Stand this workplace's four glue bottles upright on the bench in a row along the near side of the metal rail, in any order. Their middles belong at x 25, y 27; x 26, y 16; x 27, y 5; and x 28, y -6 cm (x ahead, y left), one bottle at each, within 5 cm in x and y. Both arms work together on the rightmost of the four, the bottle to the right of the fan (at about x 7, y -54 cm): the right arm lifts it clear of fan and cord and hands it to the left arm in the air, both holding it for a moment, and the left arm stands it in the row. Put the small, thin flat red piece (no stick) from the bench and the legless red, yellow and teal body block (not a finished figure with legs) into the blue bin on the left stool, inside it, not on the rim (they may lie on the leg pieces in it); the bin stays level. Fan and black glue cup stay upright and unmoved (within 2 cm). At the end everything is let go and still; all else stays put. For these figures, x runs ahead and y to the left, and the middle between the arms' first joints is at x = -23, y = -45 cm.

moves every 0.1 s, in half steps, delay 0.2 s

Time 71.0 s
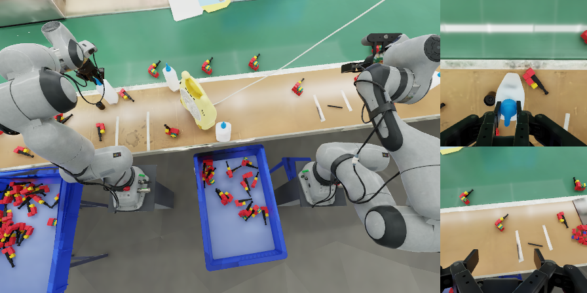C570 R636692404498587549600501503089e624651254 L345751432500600500599500513027e379626333

L500494500
L500496500
L500496498
L500498496
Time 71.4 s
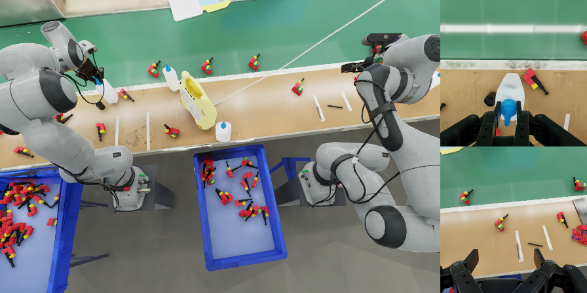C570 R636692404498587549600501503089e624651254 L345751432500600500599500513027e379626333

L500498496
L500498496
L500498496
L500498496
L500498496
L500500496
L500500496
L500500496
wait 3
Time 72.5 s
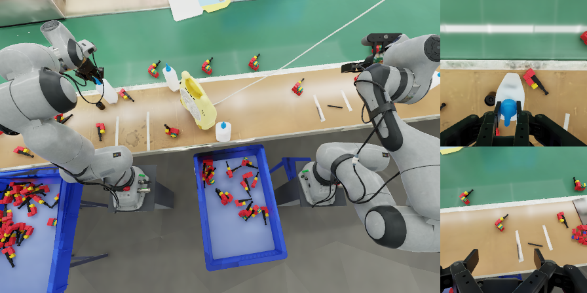C570 R636692404498587549600501503089e624651254 L345751432500600500599500513027e379626333

hold
L500500498500502500540
L500500498500502500540
L500498500500502500540
L500500498500500500540
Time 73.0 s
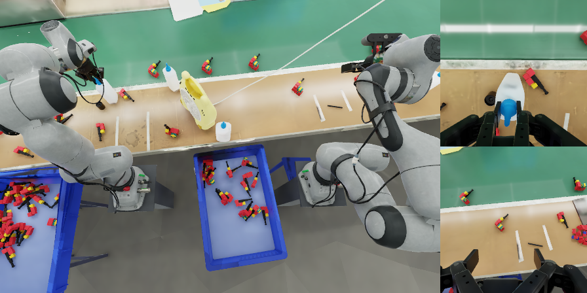C570 R636692404498587549600501503089e624651254 L345751432500600500599500513036e379626333

L503482476498500500540
L505464456498500500530
L492438437500498500518
L477418423502494502506
